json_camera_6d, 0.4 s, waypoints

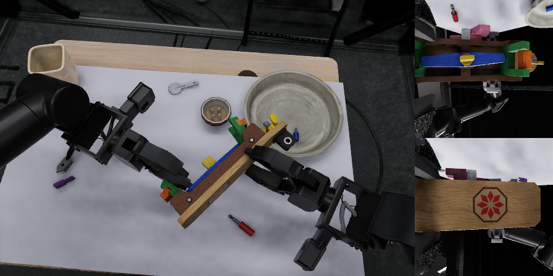R 66 35 640, -87 -44 21, -4 -36 -93, 76. L -23 84 611, 87 44 -21, -5 -35 -93, 82. Camera 759, 0 -41 -91
{"right": {"position": [0.066, 0.035, 0.640], "rotation": [-0.487, 0.821, -0.299, -0.042, -0.363, -0.931], "gripper": 0.076}, "left": {"position": [-0.023, 0.084, 0.611], "rotation": [0.483, -0.828, 0.285, -0.053, -0.353, -0.934], "gripper": 0.082}}

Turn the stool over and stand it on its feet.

{"right": {"position": [0.064, 0.034, 0.636], "rotation": [-0.485, 0.822, -0.298, -0.033, -0.358, -0.933], "gripper": 0.034}, "left": {"position": [-0.035, 0.083, 0.618], "rotation": [0.485, -0.824, 0.294, -0.030, -0.352, -0.936], "gripper": 0.082}}
